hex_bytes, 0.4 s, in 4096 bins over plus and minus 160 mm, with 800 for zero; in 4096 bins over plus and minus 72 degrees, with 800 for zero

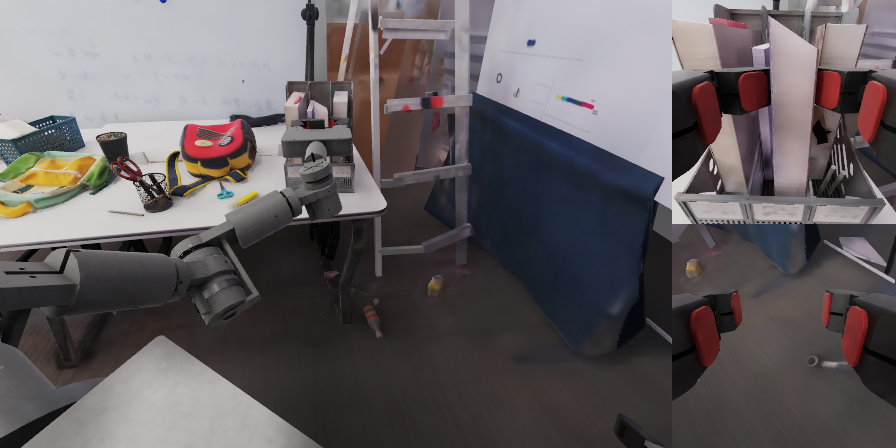R 680 755 283, 40 64 65, 85 0 -52, 106. L -53 328 1035, -2 10 99, 100 2 2, 8. Base. Head 31 35. Camera 543, 0 57 82, 100 0 0

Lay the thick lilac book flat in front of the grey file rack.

8008008008008008000009B37EA7C97E77E87FDFFF800800800800800
